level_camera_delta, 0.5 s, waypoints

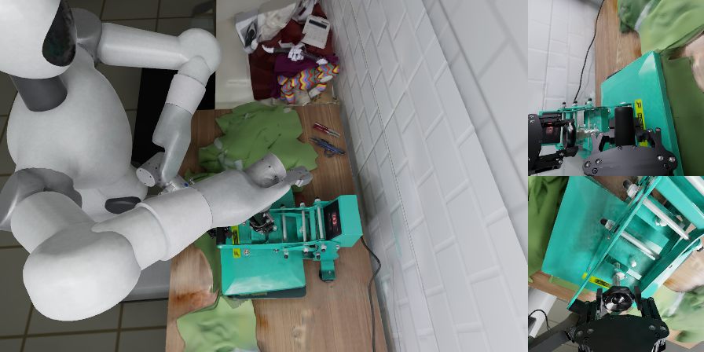R -9 843 298, -1 100 0, 61 1 -79, 48. L -107 903 281, 69 46 -56, -58 81 -4, 28. Camera 1054, 0 89 46, 100 0 0

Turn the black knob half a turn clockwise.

R501496500500501499497 L500500500500500500499
